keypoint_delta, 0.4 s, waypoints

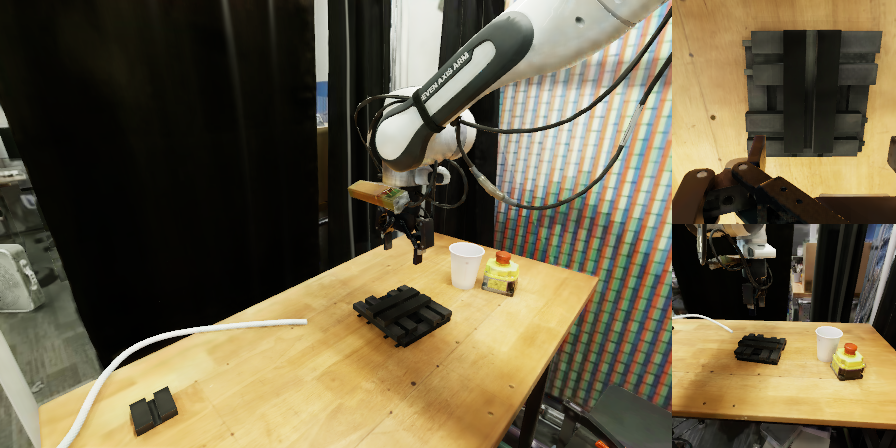R 133 328 660, 0 100 0, -57 0 82, 84. Camera 494, -1 35 94, 100 4 0

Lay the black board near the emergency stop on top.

done
